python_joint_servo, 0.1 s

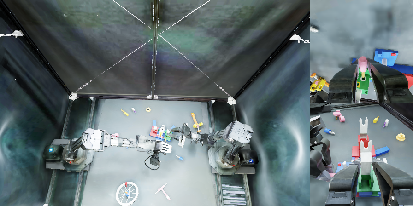R joints -30 9 67 -15 -61 4, 143 -111 96, 26 93 -27, 96 -27 0, 16. L joints 3 32 -6 14 45 98, 68 -80 49, 18 -31 -93, 27 93 -25, 12. Camera -202 5 1269, 43 -2 -90, 2 -100 3
right.servo_j([-0.529, 0.159, 1.163, -0.268, -1.070, 0.068])
right.gripper.move(0.016)
left.servo_j([0.051, 0.553, -0.107, 0.249, 0.786, 1.703])
left.gripper.move(0.012)

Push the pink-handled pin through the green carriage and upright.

right.servo_j([-0.529, 0.159, 1.162, -0.268, -1.069, 0.068])
right.gripper.move(0.000)
left.servo_j([0.066, 0.564, -0.123, 0.231, 0.790, 1.732])
left.gripper.move(0.000)
